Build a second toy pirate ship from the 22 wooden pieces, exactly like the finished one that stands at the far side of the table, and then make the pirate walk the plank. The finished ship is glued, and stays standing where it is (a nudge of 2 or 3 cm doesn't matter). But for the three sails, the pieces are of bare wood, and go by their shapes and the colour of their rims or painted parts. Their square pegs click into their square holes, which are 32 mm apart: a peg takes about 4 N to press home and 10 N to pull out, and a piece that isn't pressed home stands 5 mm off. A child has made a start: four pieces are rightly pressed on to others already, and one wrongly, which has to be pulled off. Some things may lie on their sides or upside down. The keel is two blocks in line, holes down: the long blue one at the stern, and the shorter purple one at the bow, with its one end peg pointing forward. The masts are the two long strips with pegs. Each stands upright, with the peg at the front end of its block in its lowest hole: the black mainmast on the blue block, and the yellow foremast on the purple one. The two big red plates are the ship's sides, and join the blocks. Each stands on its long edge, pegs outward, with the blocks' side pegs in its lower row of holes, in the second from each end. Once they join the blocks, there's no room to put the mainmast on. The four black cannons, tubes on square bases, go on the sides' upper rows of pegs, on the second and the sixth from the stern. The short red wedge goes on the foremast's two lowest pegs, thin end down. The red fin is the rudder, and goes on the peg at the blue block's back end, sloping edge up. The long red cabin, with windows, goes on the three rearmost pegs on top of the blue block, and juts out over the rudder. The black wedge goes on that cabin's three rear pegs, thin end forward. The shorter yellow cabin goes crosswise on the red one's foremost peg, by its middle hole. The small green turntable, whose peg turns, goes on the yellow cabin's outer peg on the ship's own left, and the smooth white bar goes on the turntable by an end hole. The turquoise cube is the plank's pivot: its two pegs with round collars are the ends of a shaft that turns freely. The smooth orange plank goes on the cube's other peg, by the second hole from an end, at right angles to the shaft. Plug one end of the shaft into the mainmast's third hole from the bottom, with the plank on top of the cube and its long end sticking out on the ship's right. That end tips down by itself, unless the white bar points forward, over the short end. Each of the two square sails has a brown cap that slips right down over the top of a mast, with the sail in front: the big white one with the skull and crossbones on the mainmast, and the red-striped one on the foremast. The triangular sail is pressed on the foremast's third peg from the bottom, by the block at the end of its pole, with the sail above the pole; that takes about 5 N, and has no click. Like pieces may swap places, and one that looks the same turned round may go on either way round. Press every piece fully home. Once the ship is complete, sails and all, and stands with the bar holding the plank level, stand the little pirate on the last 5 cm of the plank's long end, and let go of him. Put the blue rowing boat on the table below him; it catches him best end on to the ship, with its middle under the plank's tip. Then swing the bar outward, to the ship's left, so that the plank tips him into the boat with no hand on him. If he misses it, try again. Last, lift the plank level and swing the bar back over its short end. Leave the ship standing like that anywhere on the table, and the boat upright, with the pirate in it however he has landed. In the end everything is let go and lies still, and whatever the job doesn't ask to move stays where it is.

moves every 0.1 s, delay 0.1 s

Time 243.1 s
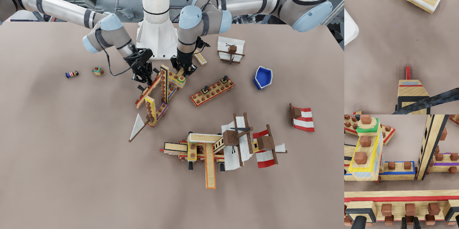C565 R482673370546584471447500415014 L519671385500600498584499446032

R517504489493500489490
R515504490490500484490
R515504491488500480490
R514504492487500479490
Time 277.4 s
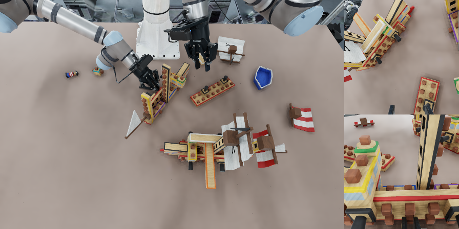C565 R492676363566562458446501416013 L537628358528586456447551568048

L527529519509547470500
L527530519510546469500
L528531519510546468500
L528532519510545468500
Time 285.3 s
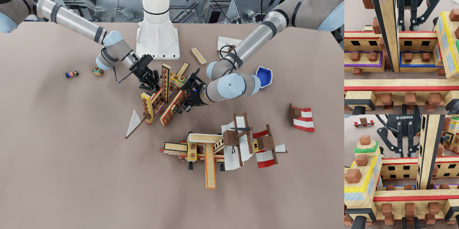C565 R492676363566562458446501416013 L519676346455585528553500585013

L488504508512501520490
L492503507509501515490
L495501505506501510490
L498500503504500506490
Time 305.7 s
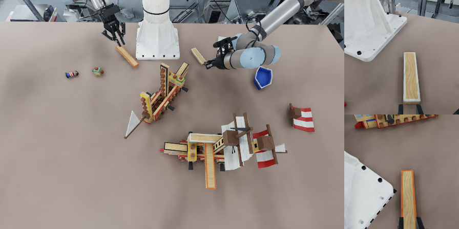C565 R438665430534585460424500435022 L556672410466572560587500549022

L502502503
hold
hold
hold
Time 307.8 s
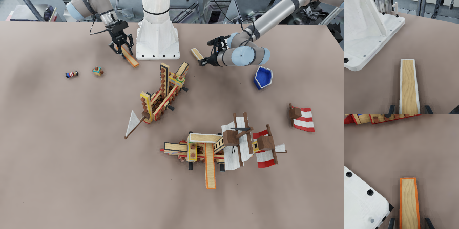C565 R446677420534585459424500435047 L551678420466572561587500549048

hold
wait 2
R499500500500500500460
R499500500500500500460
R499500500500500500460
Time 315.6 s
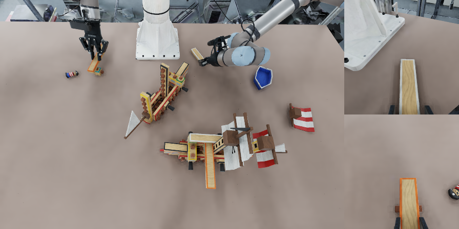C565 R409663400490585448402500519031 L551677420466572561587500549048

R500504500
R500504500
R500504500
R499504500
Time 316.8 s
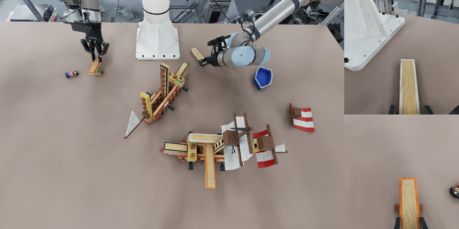C565 R409666400490585448402500519031 L551677420466572561587500549048

R499502500
R499502500
hold
R499502500
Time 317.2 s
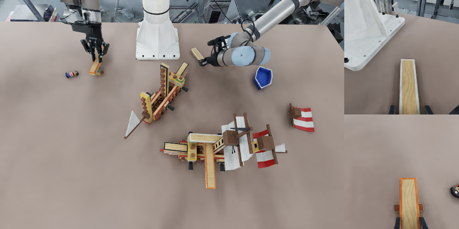C565 R409667400490585448402500519031 L551677420466572561587500549048

R499502500
R499503500
R500503500
R500503500
R500503500
R500503500
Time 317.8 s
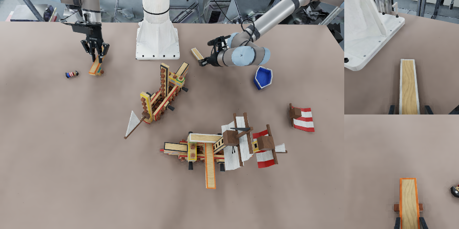C565 R409667400490585448402500519031 L551677420466572561587500549048

R500503500
R500504500
R500503500
R500503500
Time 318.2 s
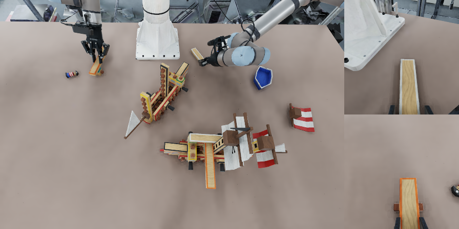C565 R409668400490585448402500519031 L551677420466572561587500549048

R500503500
R500502500
R500502500
hold
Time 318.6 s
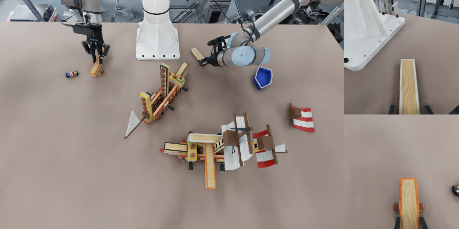C565 R409669400490585448402500519031 L551677420466572561587500549048

R500502501
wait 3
R500501500
hold
R500501500
R500501500
hold
R500501500
R500500500
hold
R500499500
R500498501
R499497501
R499496501
R499496501
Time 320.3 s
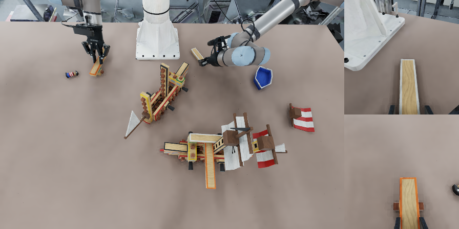C565 R409669400490585448402500518031 L551677420466572561587500549048

R499497500
R499498500
hold
hold
L500500500500500500460
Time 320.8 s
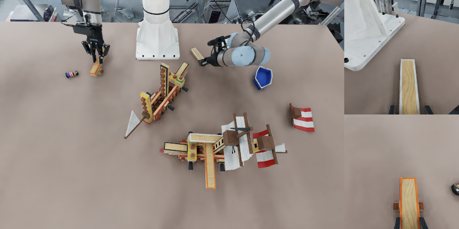C565 R409669401490585448402500518031 L551677420466572561587500549048

L500500500500500500460
L500500500500500500460
hold
L500500500500500500462
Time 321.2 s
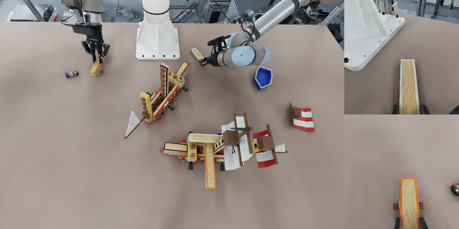C565 R409669400490585448402500518031 L551677420466572561587500549035

L500500500500500500469
L500500500500500500469
L500500500500500500469
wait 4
R500489500 L500486500
R500478500 L500473500
R511462497502493501490 L499457497498493496490
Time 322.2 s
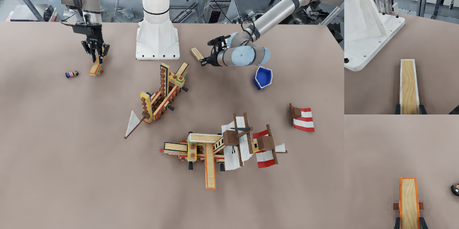C565 R409668400490585448402500518031 L551676420466572561587500549031

R521451493505485502490 L499446495497486492490
R540447486507473503490 L496440486494474486490
R556446480510463503490 L494437478492465482490
R569451476509456502490 L492440470491457480490
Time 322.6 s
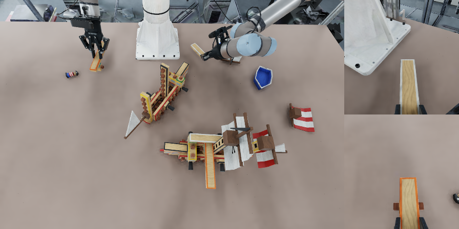C565 R415657398496587451400498504031 L550663418464577553580495560031

R577455474508451501490 L490443465490452480490
R582461472506449499490 L489448461490448483490
R583464472503447498490 L489451459490446485490
R586468470500447496490 L488455458490445489490
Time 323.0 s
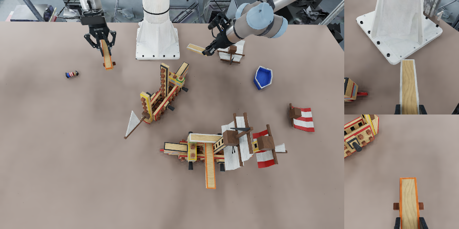C565 R434646392514590459407498464031 L548650409461587531548491587031

R588471469497446494490 L488457457490444492490
R592474467494450493490 L487460456490444496490
R596476465493453492490 L487461455490444499490
R598480463494466494490 L486463453490444503490
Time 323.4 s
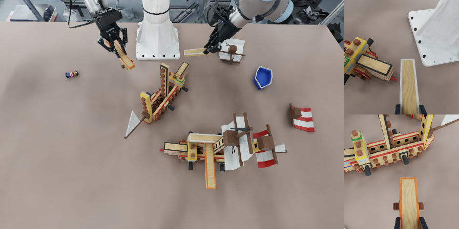C565 R455640385534589468431501428031 L545640399459591504503497600031

R599483461495477496490 L486465452490444506490
R596491460497487497490 L485467449489445510490
R593498459498494499490 L484469447488446513490
R576509463 L483478443488447517490
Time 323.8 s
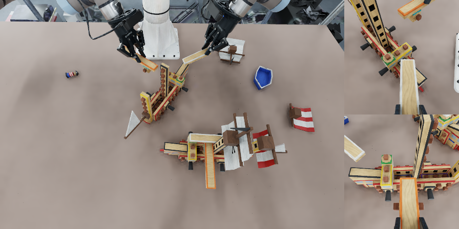C565 R476637377542586472445500417031 L541633388459589479463504593031

R561518467 L481486440487449520490
R546523472 L484502450488456521490
R536526475 L489517461489462520490
R524521482 L493518476492474515490
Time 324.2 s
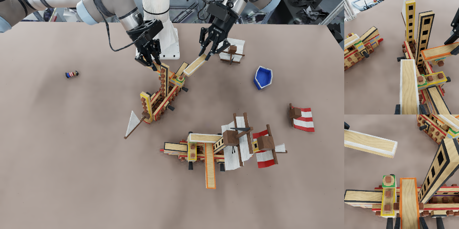C565 R491641369543586472446500416031 L537630375461579453427505568031

R515514488 L496515487495484510490
R508508493 L498509494497491505490
R504504496 L499505498499496503490
R502502497 L499502499
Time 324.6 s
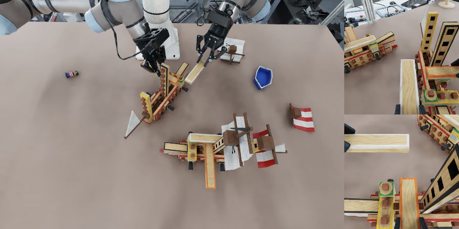C565 R496645366543586472446500416031 L536633370462572442416500555031

R501500498
hold
hold
hold
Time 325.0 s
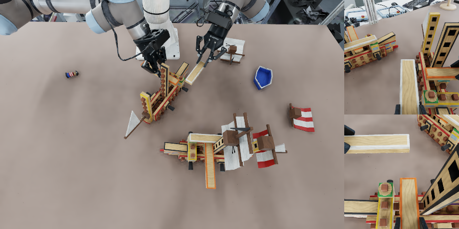C565 R496645365543586472446500416031 L536634370462572442416499554031

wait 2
R500501501
R500502500
R500503500
R500504500
R500505500
R500505500
R501505500
R501505500
R501505500
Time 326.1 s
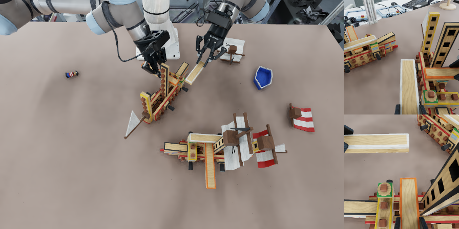C565 R496646365543586472446500416031 L536634370462572442416499554031

R501505500
R501505501
R501504501
R501504501
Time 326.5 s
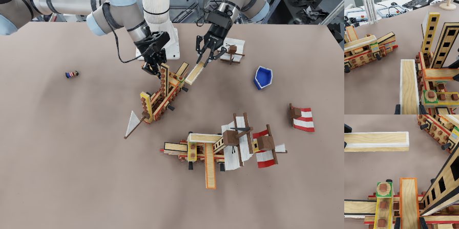C565 R497647365543586472446500416031 L536634370462572442416499554031

R501504501
R501504500
R501505500
R501505500
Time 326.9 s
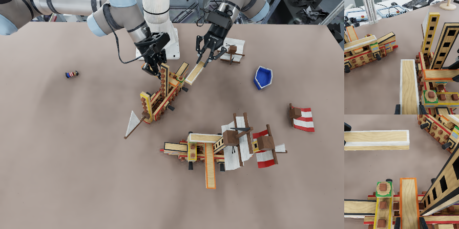C565 R497648365543586472446500416031 L536634370462572442416499554031

R501505500
R501504501
R501504501
R501504501
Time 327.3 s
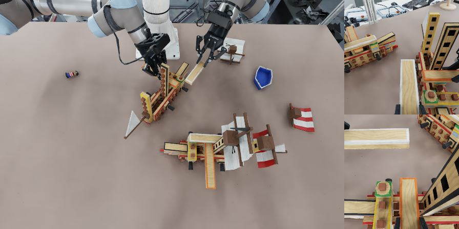C565 R497649365543586472446500416031 L536634370462572442416499554031

R501505501
R501505500
R500505500
R500505500
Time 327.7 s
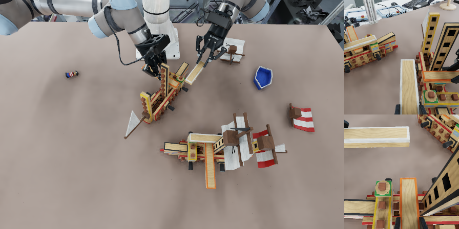C565 R497650365543586472446499416031 L536634370462572442416499554031

R501504500
R501505501
R501505501
R501505501
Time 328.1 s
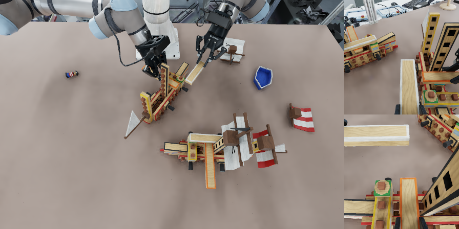C565 R497651364543586472446499416031 L536634370462572442416499554031

R501504501
R501504500
R501504500
R501504500
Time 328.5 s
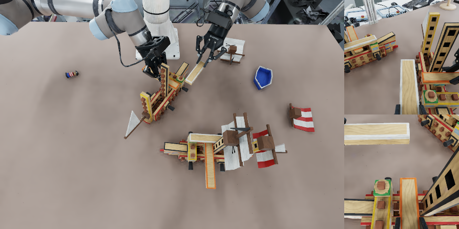C565 R497652364543586472446499416031 L536634370462572442416499554031

R501504500
R500504501
R500503501
R500502501
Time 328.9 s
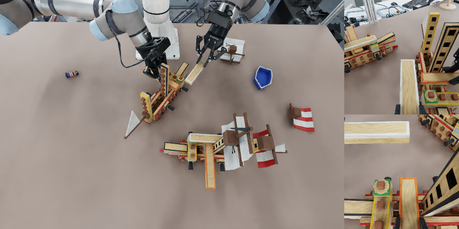C565 R497652364543586472446499416031 L536634370462572442416499554031

R500502501
R500502501
R500502500
R499501500
R499501499
hold
R499500498
R499500498
R498500498
R498500497
R498500497
R498499496
R498499496
R497499496
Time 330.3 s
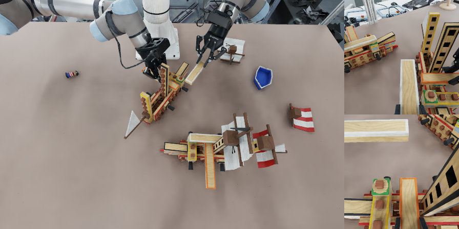C565 R497653364543586472446500416031 L536634370462572442416499554031

R498499496
R498499497
R499499497
R499499498
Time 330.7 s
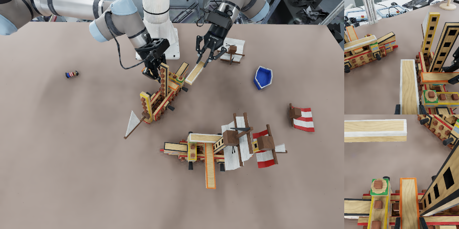C565 R496653363543586472446500416031 L536634370462572442416499554031

R499499498
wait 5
R501500500501500501490 L483502501
R501499500502500502490 L466504501
R501499500503500503490 L452510502
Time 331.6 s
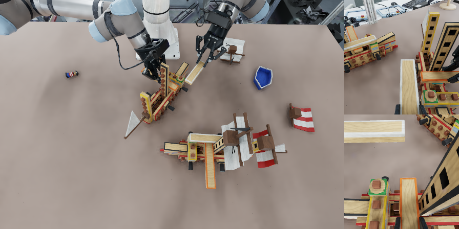C565 R496653363543586472446500416031 L535634370462572442416499554031

R502499500503500504490 L443516502500499499490
R502499500503500503490 L453524503
L465531503
L479525503
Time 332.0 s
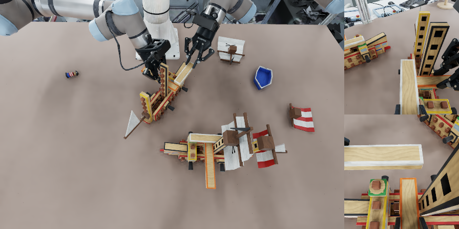C565 R496653363540588475446500416031 L522638371463572442415500553031

L488518502
L494510501
L497505500
L498502500
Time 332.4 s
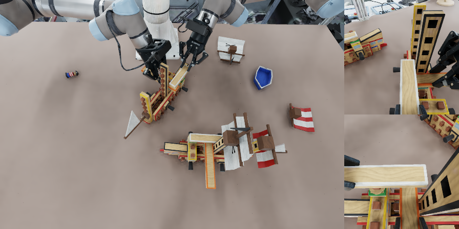C565 R496653363540588475446501416031 L519643371463572442415500553031

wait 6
L500500499
L499500498
L499500498
L498500497
L498500496
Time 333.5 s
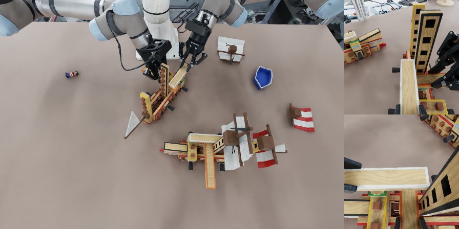C565 R497653363540588475446501416031 L519643371463572441415500553031

L498501496
L498501496
L499501496
L499501496
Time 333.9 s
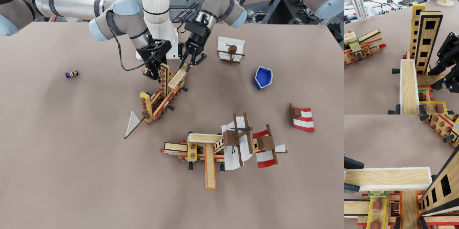C565 R497653363540588475446501416031 L518643370463572441415500553031

L499501496
L498501496
L498501496
L498500496
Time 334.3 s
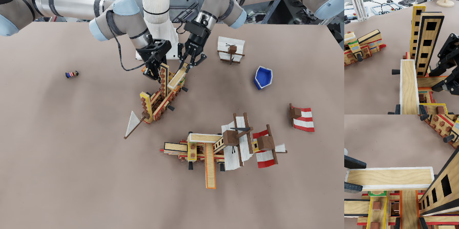C565 R497653363540588475446501416031 L517643369463572441415500553031

L499500496
L499500496499501500490
L499501496
L498501496
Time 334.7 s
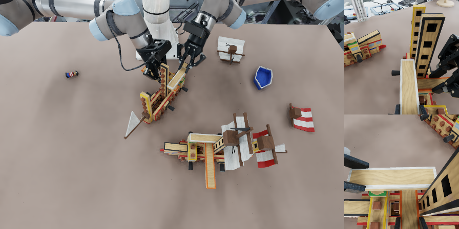C565 R497653363540588475446501416031 L517643368463572441415500553031

L498500496
L498500496
L498500496
L498500496
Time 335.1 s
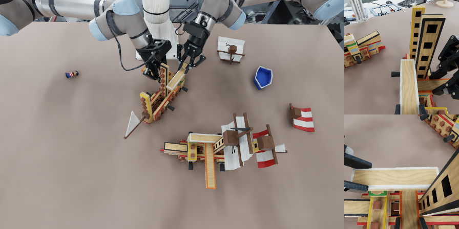C565 R497653363540588475446501416031 L516643368463572441416500554031

L498500496
L498501496
L498501496
L498501496
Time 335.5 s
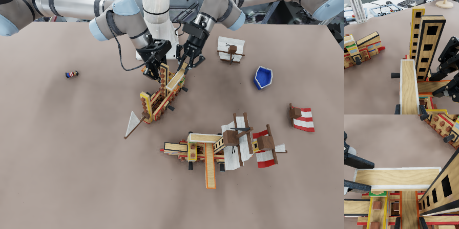C565 R497653363540588475446501416031 L516643367462572441416500554031

L498501496
L498500496
L498500496
L499500496
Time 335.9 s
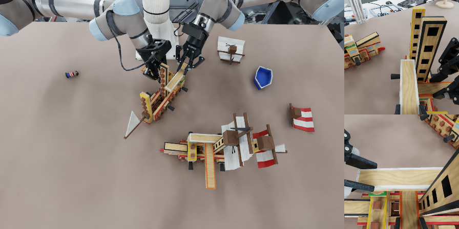C565 R497653363540588475446501416031 L515643366462572441416500554031

L499501496
L499502497
L500503498
L500503499
